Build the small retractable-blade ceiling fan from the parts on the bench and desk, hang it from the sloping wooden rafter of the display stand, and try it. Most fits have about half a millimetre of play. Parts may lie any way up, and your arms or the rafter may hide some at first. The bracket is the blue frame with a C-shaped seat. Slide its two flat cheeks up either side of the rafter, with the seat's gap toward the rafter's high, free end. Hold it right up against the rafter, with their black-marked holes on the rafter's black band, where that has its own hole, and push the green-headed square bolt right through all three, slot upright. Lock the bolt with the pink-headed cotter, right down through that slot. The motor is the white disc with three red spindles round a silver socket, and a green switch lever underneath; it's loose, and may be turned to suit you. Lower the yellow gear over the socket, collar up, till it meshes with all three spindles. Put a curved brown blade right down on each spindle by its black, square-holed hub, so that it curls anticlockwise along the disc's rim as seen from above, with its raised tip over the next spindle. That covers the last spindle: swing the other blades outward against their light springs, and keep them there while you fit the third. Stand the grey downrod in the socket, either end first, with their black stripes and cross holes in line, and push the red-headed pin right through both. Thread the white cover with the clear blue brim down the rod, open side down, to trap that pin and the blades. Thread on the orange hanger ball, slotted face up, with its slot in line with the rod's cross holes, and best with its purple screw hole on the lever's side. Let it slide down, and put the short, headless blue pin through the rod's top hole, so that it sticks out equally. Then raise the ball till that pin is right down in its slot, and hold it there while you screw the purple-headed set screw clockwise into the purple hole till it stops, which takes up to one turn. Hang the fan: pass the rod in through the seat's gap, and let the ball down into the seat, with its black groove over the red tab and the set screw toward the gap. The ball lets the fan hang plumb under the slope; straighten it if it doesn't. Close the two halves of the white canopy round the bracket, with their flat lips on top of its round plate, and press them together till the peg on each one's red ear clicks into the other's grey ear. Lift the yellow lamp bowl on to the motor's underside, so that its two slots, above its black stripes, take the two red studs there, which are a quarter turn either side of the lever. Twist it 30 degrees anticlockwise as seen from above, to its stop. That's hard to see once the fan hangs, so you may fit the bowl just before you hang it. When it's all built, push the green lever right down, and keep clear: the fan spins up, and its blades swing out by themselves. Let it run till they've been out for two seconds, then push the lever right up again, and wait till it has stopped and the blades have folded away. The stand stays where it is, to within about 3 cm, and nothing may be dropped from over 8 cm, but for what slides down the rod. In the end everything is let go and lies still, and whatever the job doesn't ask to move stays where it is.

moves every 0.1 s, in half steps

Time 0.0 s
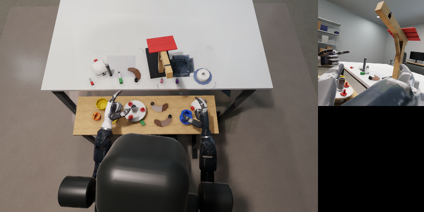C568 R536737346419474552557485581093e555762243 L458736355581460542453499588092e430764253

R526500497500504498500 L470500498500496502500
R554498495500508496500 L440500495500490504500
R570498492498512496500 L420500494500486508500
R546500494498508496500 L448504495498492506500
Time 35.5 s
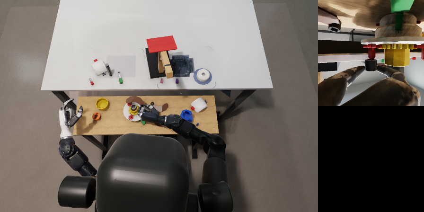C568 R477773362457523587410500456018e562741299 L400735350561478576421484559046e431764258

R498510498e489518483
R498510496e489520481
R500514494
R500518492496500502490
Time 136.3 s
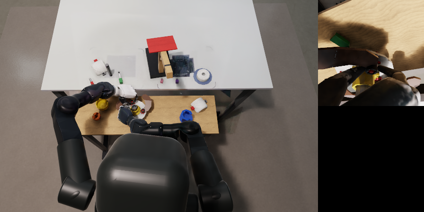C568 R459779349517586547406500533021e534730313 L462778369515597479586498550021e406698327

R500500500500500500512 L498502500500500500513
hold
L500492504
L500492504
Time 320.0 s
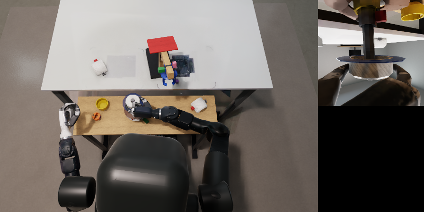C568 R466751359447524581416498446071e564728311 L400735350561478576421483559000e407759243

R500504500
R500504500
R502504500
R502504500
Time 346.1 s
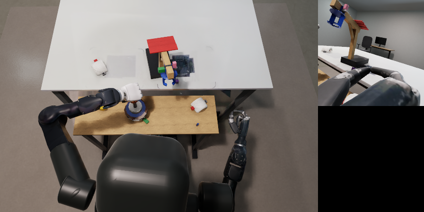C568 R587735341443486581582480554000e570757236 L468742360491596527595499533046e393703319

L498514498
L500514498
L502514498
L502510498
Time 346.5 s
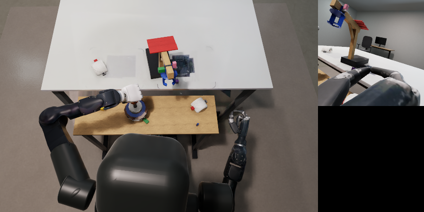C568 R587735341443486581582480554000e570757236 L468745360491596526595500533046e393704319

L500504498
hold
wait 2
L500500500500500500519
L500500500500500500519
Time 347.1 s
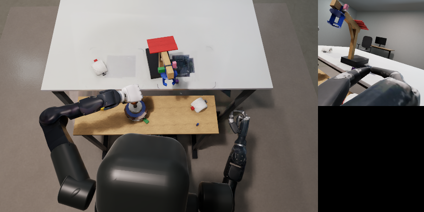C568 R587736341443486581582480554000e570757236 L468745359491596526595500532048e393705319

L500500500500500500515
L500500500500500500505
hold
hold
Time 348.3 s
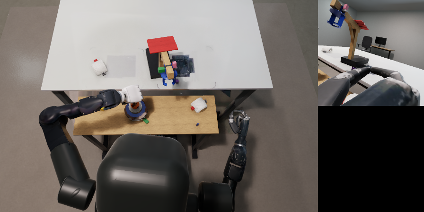C568 R587736341443486581582480554000e570757236 L469742358491597523594501533052e394704319

L547440485487490489500
L567464488485490487496
L582490490485492487500
L581506486483494489500
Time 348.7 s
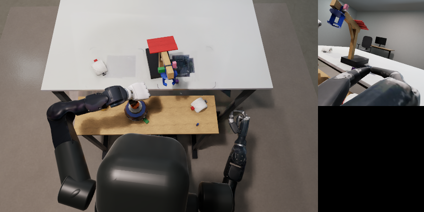C568 R587736341443486581582480554000e570757236 L480737355498599513591496540052e402703324

L579516486483494491495e563514523
L579520488483494491495e563516519
L575522488485494491500
L577524488485494489494
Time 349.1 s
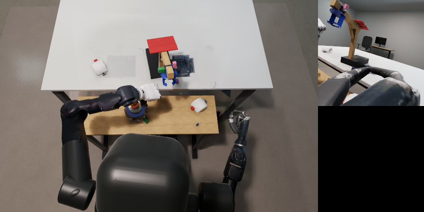C568 R587736341443486581582480554000e570757236 L494741354504600504589495546049e413707327

L579528488483494489494
L575532486483494491500
L573536484483492491495
L575536484483492491494
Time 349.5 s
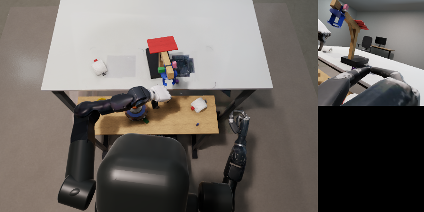C568 R587736341443486581582480554000e570757236 L507746353510599494586494551040e424712327

L571536484483494491500e569550484
L573538484483494491495e571552480
L575542480481494491495
L573542480481494491500
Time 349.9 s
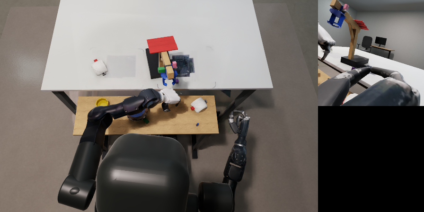C568 R587736341443486581582480554000e570757236 L520754352516598485582495557033e436720325

L571538484483494489494
L571538484483494491494e568542468
L569540480483494491500e570540464
L573544472481494489500
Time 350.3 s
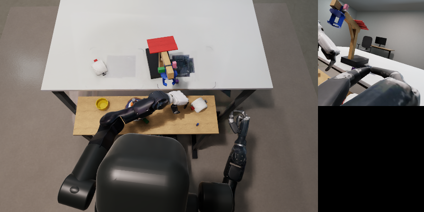C568 R587736341443486581582480554000e570757236 L532761351523595478579495561027e448726320

L571546474483494491500
L567544478483494491500
L567542478483494491500
L563542479483494491500
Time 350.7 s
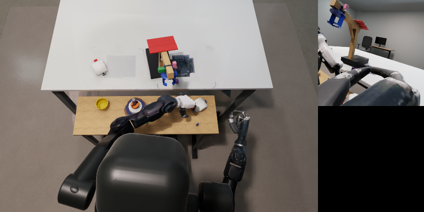C568 R587736341443486581582480554000e570757236 L544769349530591471575496566027e459729315

L555538477486496493500
L541526480490498495500
L529524480494498496500
L519524483494500496500
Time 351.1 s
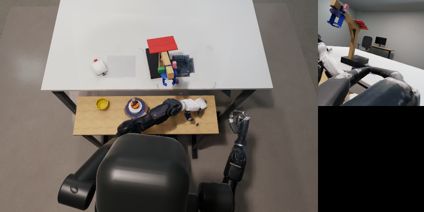C568 R587736341443486581582480554000e570757236 L550775346534588467574497567027e466729312

L513524483
L509520487
L509516489496498498500
L509514489
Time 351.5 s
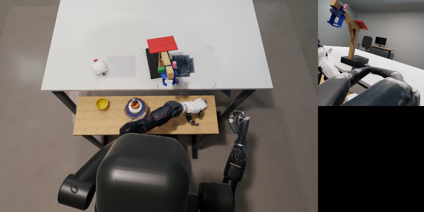C568 R587736341443486581582480554000e570757236 L552779345534587466573498568027e468729310

L509514487
L509514489
L507514490
L504508492
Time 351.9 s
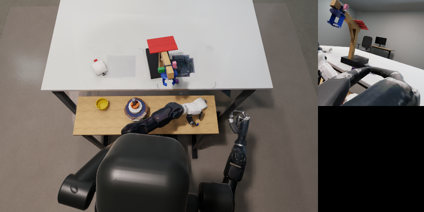C568 R587736341443486581582480554000e570757236 L553781343535587465573498568027e470730309

L504504494e500494504
L502502496e498494506
L496502504
L498498506
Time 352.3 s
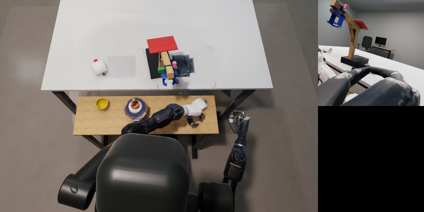C568 R587736341443486581582480554000e570757236 L554782342535587464574498567027e470730309

L498498504
hold
hold
hold
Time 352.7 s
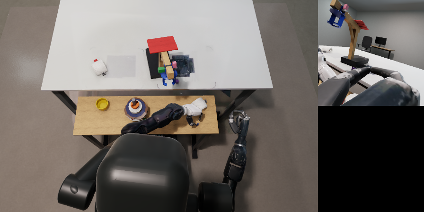C568 R587736341443486581582480554000e570757236 L553782342535587464573498568027e470729309

hold
L504504500
L506510500
L506514498
L511512489
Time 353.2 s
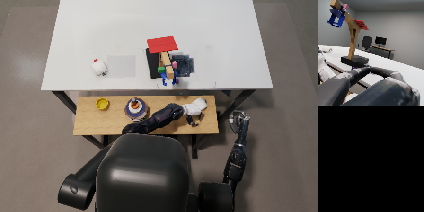C568 R587736341443486581582480554000e570757236 L553784343535587465573498569027e471729309

L511510489
L509510487
L509512489
L509514489
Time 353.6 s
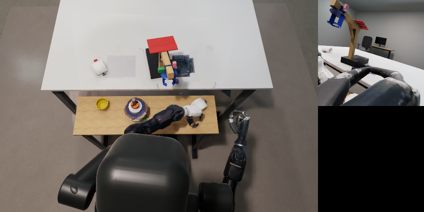C568 R587736341443486581582480554000e570757236 L555786342535587465573498569027e473729308

L505508490
L506500492
L504500494
L502502496
L502502496
L504500494
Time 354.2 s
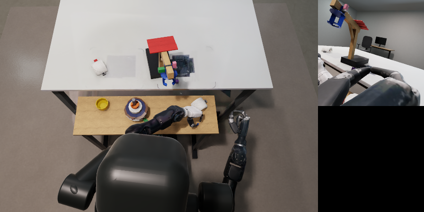C568 R587736341443486581582480554000e570757236 L555787341535587465573498569027e474728307

L502500496
hold
hold
L500500498500500500476
L500500498500500500476
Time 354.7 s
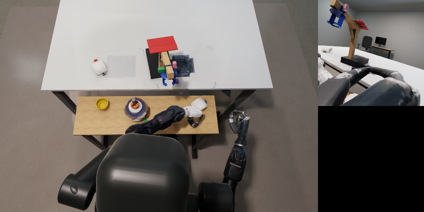C568 R587736341443486581582480554000e570757236 L555786341535587465573498568006e474728307

hold
hold
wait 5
L500480500
L500458500
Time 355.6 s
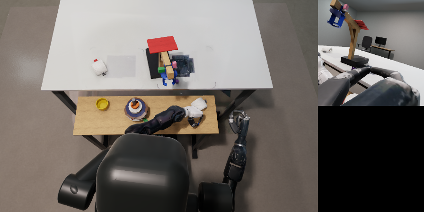C568 R587736341443486581582480554000e570757236 L556784341535587464573499568006e472729308

L492436492514510497499
L479430487526518499499
L463436480532522498499
L453446480532522498499
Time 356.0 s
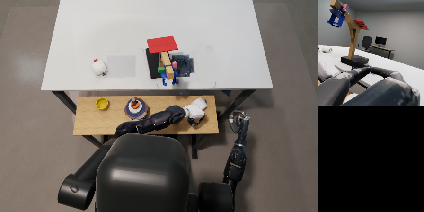C568 R587736341443486581582480554000e570757236 L553771337532592476581487557006e462731312

L445454483532522500499
L443460487532520500499
L441464489532520500499
L437466489532522500499
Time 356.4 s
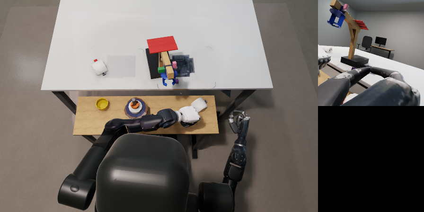C568 R587736341443486581582480554000e570757236 L543762333530595493588475540006e449732315

L435470491532522502499e434512502
L434470496532522502499e436514497
L437474491528520499499
L434478496530522500499
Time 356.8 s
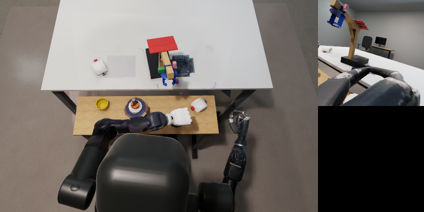C568 R587736341443486581582480554000e570757236 L532756331530595510593469520006e437733316

L430482502532522502499
L428482506534522502499
L426482508534522500499
L425484512534522502499
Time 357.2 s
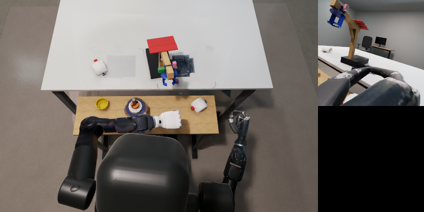C568 R587736341443486581582480554000e570757236 L520752330533591526594467497006e422729317

L423488516534520502499
L423490518532520502499
L419492518532520502499
L417496522532520504499
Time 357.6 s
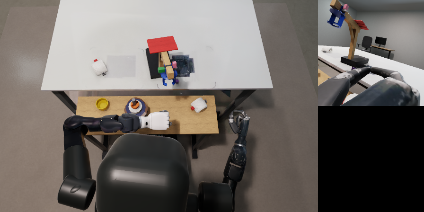C568 R587736341443486581582480554000e570757236 L507749332539582541592469475006e406723316

L415498525532520504499
L413500527532518504499e413432489
L437502519518510503499e442438499
L437500525518510505499
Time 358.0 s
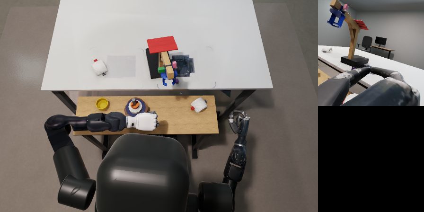C568 R587736341443486581582480554000e570757236 L495750334544575549588476458006e393715314

L434490534528516503499
L439498527520510503499
L433506528518508505499
L429504526522512503499e455454480
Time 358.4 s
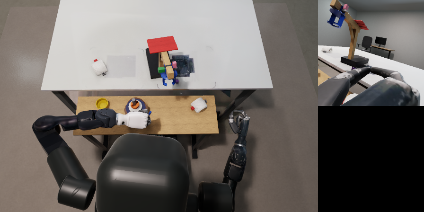C568 R587736341443486581582480554000e570757236 L485748337551565556582483445006e385708311

L431508526518510503499e459454484
L428502532520508505499
L428494536522510503499
L426498534520510501499
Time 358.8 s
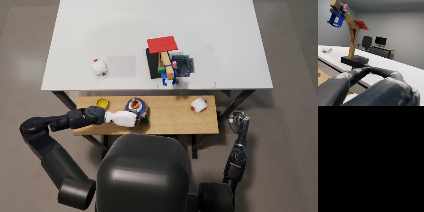C568 R587736341443486581582480554000e570757236 L472749341556558559576492436006e378702307

L451502525512504501499
L459500518508500502499
L463494512508504502499
L459494514508504502499
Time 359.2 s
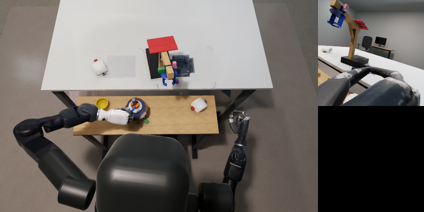C568 R587736341443486581582480554000e570757236 L465748344558554561574497432006e374700304

L465496516508502502499
L473496513506502500499
L477496511504502500499
L478498509504500500499
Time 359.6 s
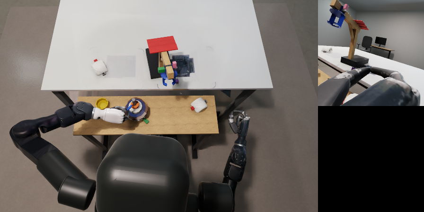C568 R587736341443486581582480554000e570757236 L460748346560552562572499431006e373698302

L480498509504500500499
L482498507504502500499
L482496509504502502499
L486496509
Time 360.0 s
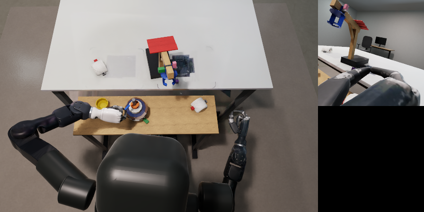C568 R587736341443486581582480554000e570757236 L458748346560551562571501430006e372698301

L492496506
L496496506
L498496504
L498496504
L498496504
L500496504
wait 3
R470502506498496496514
R442502509496492494509
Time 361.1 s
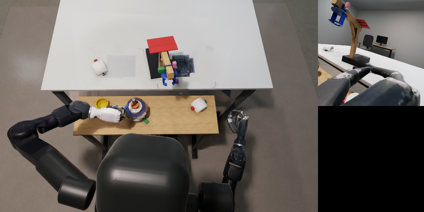C568 R583736342441488580580479556003e569758236 L457748347560551562571501430006e371698301

R425502512496490496506
R425500514496490496510
R425496516496488494510
R427492516496488494506
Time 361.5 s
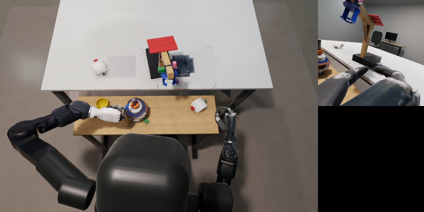C568 R569737344434495575574478564010e566759237 L457748347560551562571502430006e371698301

R456492510498492498500
R454492510498492496511
R441496513494488492511
R425492514494484492507
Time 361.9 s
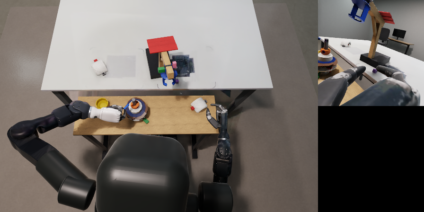C568 R558736347429500570568478569018e566759240 L457748347560551562571502430006e371698301

R425492516494482492512
R423492516493482490512
R425492516493482490507
R425490516493480490512e510498542
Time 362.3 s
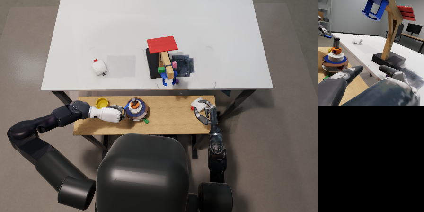C568 R543737349421509561558479579028e565760246 L457748347560551562571502430006e371698301

R425494518493480490512e510496546
R425494518493480488507
R457492512498488492500
R453492513496488498512
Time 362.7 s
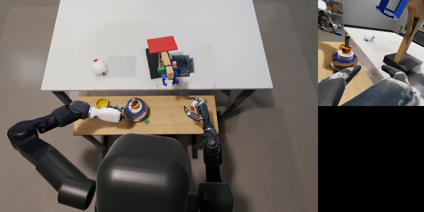C568 R532737351416520551546477586036e560760253 L457748347560551562571502430006e371698301

R433500516492484498512e369514551
R411496519490480499507e383504558
R407494519492478500512
R413496519494478498512
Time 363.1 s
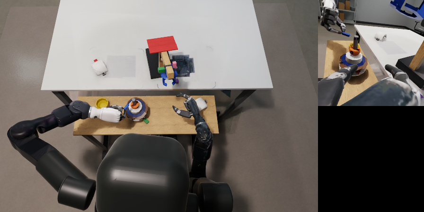C568 R517739354411527537533482592049e542761262 L457748347560551562571502430006e371698301

R421506518492478492507e454490546
R425510516491480490509e454488544
R419508516492478492509
R419512514492476492506
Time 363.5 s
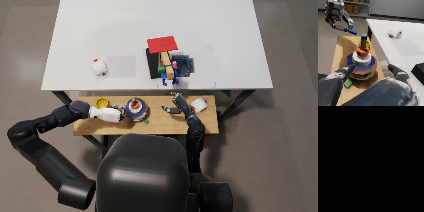C568 R504743357409536522519487597057e536759270 L457748347560551562571502430006e371698301

R425518514491478490500e462484540
R429522514491478488500e456482536
R422518510492478492500
R448506507496486496500
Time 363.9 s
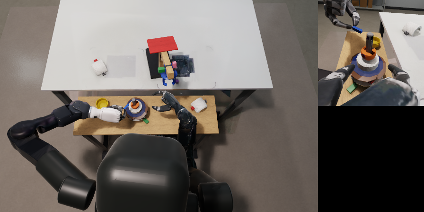C568 R491748359410544508505493600057e531757276 L457748347560551562571502430006e371698301

R452514507496486496500
R448526507494484492500
R446530507491484490500e475486523
R456518506496488492500e475486519
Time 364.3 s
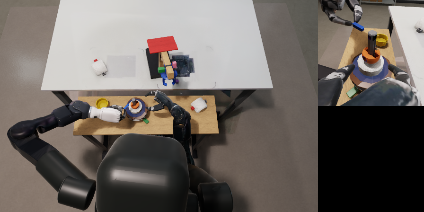C568 R483754360413549497495497600057e528755280 L457748347560551562571502430005e371698301

R460512502498492498500
R466512500500494500500
R472512497500496500500
R478510497498496498500
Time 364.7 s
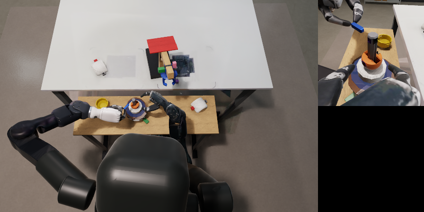C568 R477757359413549493491499600057e525754281 L457748347560551562571502430005e371698301

R482506499
R484506501
R484506501
R484506499500498498500
